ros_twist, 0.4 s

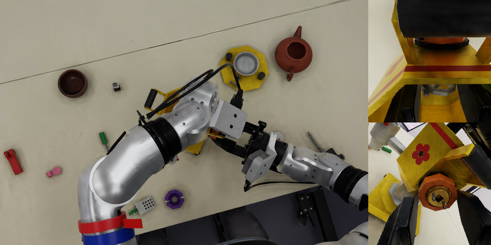R 265 -66 95, 57 82 1, 58 -41 71, 38. L 294 -22 100, 0 0 -100, -83 55 0, 33. Camera 139 34 833, 21 -5 -98, -22 -97 0

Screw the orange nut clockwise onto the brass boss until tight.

right_twist: {linear: {x: 0.000, y: 0.000, z: 0.001}, angular: {x: 0.31, y: 0.46, z: 0.02}}
right_gripper: {position: 0.000}
left_twist: {linear: {x: 0.000, y: 0.000, z: 0.000}, angular: {x: 0.00, y: 0.00, z: 0.00}}
left_gripper: {position: 0.000}
